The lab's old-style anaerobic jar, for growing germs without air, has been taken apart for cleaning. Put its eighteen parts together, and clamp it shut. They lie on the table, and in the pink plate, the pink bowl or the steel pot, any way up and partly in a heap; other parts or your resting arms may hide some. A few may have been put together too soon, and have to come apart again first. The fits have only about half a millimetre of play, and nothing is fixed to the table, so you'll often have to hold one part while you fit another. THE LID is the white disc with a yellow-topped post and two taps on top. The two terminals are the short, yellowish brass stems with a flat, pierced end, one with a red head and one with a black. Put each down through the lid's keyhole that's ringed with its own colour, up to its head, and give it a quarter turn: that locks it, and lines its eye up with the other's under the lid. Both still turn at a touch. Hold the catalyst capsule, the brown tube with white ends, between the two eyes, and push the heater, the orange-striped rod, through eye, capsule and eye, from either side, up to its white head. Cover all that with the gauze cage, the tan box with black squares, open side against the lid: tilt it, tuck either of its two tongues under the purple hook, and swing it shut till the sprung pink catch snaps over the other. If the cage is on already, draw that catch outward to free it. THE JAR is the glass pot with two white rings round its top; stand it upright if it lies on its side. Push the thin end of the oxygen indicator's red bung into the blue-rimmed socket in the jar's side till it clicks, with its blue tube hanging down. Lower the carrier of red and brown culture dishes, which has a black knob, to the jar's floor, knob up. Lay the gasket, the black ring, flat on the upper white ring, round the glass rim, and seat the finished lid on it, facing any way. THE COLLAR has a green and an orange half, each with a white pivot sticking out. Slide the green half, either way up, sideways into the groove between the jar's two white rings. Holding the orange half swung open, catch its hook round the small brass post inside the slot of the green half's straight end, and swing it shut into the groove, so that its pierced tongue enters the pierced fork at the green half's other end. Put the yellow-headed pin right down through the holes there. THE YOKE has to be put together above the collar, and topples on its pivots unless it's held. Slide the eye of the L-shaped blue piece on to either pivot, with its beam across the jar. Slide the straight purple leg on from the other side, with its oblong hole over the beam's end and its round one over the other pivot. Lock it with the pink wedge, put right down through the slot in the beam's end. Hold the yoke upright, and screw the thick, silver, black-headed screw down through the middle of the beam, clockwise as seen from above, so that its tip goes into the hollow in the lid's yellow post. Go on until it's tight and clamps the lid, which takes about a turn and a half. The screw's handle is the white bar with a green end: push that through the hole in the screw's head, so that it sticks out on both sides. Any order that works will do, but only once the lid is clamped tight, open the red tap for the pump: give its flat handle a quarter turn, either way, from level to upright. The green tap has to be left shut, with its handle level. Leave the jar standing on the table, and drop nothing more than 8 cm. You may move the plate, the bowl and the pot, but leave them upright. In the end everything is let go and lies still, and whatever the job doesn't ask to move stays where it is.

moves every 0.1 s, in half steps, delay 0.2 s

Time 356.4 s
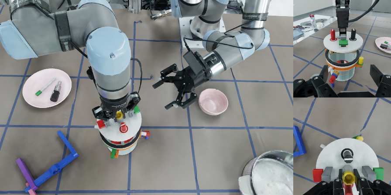C561 R487653316500600502590499544024 L516652334418541460456498590082

hold
hold
hold
hold
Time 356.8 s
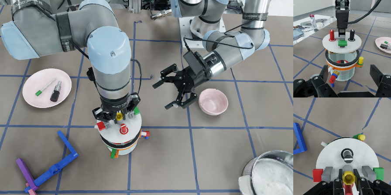C561 R487653315500600500589500546024 L516652334418541460456498590082

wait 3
R500502500
R500504502
R500508502
R498512502
R498514500500500502490
R500516500
R500516500
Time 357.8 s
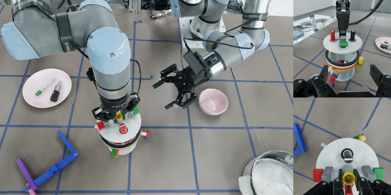C561 R487654316500600500589500546024 L516652334418541460456498590082

R500520500
R502522500
R502524500
R502526500
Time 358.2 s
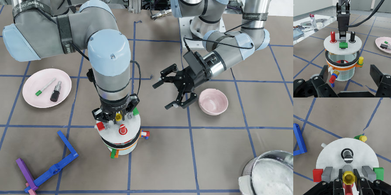C561 R486655316499600500589501545024 L516652334418541460456498590082

R504528500
R504528500
R504526500
R504526500
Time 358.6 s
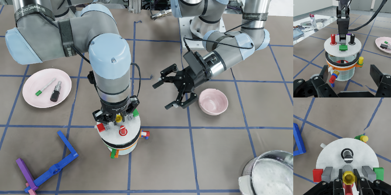C561 R487658316499600500589501545024 L516652334418541460456498590082

R504524500
R502524500
R502518502
R502518502
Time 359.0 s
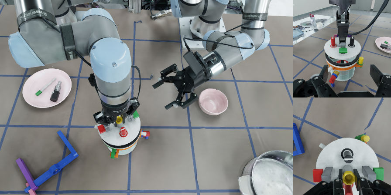C561 R487661316499600500589501545024 L516652334418541460456498590082

R502516500
R502516500
R504516500
R504514500
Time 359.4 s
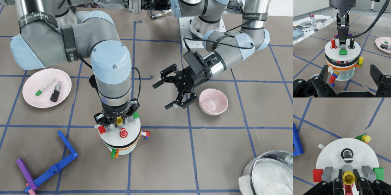C561 R487662316499600500589501545024 L516652334418541460456498590082

R502514500
R502512500
R502512500
R502510500
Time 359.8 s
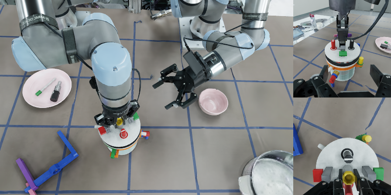C561 R487663316499600500589501545024 L516652334418541460456498590082

R502510502
R502512502
R502512502
R502512500
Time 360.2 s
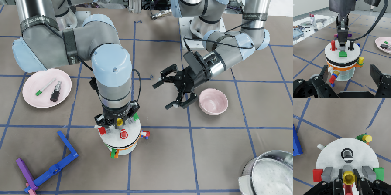C561 R487664316499600500589501545024 L516652334418541460456498590082

R502512500
R502512500
R502512500
R502512500
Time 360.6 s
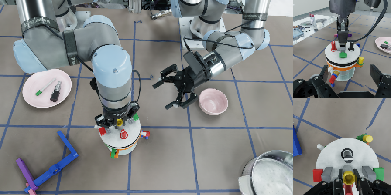C561 R487665316499600500589501545024 L516652334418541460456498590082

R502510500
R502508500
R502508500
R502506502
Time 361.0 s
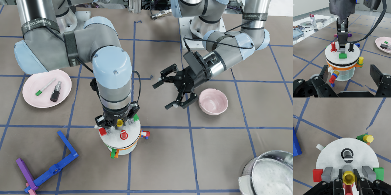C561 R487666316499600500589501545024 L516652334418541460456498590082

R502506502
R502504502
hold
hold
hold
